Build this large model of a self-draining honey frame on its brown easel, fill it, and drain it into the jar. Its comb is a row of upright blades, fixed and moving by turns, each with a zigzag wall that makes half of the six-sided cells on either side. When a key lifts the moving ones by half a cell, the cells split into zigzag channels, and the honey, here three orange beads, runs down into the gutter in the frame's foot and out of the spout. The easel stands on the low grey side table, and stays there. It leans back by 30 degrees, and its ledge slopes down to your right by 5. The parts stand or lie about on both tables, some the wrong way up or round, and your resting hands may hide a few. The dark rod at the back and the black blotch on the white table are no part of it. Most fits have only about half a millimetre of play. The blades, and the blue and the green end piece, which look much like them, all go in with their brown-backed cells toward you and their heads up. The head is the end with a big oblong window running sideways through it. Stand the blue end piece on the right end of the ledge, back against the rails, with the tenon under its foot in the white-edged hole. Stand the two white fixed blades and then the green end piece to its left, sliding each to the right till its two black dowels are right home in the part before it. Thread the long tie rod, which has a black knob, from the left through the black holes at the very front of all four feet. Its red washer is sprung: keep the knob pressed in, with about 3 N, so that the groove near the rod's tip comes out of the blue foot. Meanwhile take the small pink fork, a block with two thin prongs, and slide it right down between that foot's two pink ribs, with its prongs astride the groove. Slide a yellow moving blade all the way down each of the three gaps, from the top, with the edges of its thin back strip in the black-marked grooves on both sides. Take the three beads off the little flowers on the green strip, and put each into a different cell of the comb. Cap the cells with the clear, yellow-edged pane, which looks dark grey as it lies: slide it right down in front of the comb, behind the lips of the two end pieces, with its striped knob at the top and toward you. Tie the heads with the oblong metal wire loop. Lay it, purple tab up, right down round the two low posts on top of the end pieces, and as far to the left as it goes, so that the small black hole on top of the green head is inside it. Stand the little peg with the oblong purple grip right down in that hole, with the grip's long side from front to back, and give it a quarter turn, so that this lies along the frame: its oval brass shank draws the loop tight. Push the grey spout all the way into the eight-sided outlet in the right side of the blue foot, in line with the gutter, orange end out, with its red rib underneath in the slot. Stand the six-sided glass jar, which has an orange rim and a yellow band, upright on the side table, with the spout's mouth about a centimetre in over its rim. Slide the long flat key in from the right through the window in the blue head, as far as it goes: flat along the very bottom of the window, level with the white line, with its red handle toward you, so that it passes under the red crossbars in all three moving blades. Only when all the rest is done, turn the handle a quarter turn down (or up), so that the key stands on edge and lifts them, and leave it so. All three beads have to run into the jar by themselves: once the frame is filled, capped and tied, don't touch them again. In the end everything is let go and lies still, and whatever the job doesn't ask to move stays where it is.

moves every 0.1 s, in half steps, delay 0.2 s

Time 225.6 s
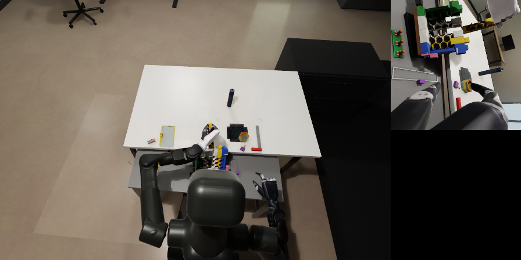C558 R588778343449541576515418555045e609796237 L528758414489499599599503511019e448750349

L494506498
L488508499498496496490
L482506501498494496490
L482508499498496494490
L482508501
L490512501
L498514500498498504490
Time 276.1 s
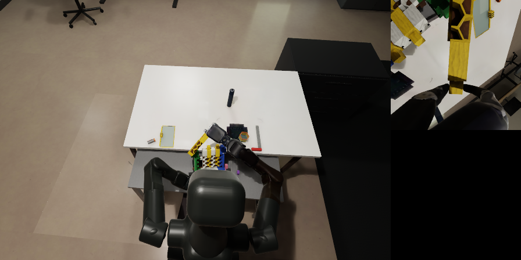C558 R526758401471576558420447529018e603759335 L539819365550507586564563457000e455758347

L494482476
L485478457494502494500
L472476448489504491500
L454482449483506487500
L443484454479506483500
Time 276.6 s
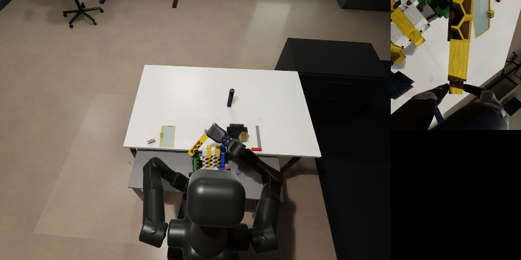C558 R526758401471576558420447529018e603759335 L536816358551509586566561455000e451757347

L443492464481506487500
L436496472485506487500
L430496477485508485500
L420500477485508485500
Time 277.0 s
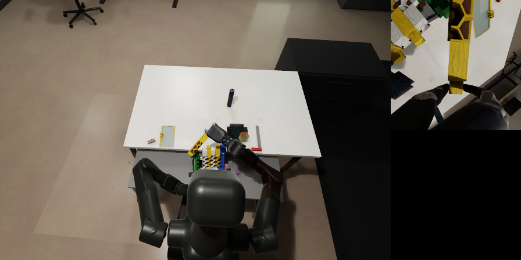C558 R526758401471576558420447529018e603759335 L527813350556513582569547445000e438756343

L445502488491504493500e429510459
L444508500496504496500e431510455
L434504504495508492500
L418508510496510494500
